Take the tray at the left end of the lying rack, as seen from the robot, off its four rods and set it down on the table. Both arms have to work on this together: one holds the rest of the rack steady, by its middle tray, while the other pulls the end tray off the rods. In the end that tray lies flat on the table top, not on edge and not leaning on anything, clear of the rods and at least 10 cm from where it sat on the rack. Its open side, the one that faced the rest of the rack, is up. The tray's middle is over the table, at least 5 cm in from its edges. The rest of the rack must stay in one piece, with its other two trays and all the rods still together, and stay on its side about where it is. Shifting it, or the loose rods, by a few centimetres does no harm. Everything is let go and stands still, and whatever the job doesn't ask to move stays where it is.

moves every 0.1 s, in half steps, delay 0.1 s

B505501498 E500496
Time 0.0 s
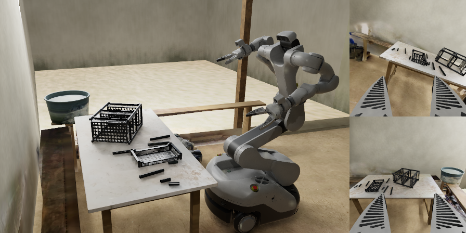C520 R587600810411535470468499595119e704624855 L610659663412531464455469584119e761616732 E500530

B510502495
B514504492
B518505492
B521506491
B521506490
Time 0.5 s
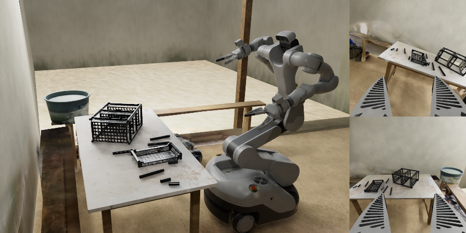C520 R585600810411535471469499595119e703624853 L607659662412531466456469584119e759616729 E500530

B522507490
B522507490
B522507490
B522507490
B522507491
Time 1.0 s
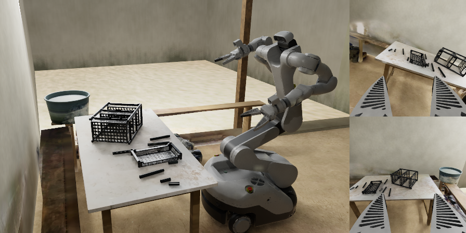C520 R581600808410535473471499596119e701624848 L600659660411531468458469585119e753616723 E500530

B522507491
B521507490
B521507490
B521507490
B521507490
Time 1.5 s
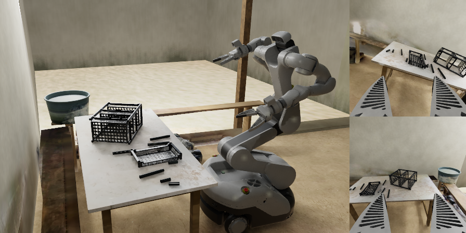C520 R578600806410535475473499596119e698624843 L593659658410531470460469586119e748616717 E500530

B522507490
B522507490
B522507491
B522507491
B522507491
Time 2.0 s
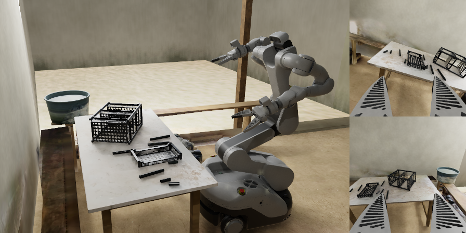C520 R574600804409535477476499597119e695624839 L586659655409531472462469587119e742616711 E500530

B521507490
B521507490
B521507490
B521507490
B522507490
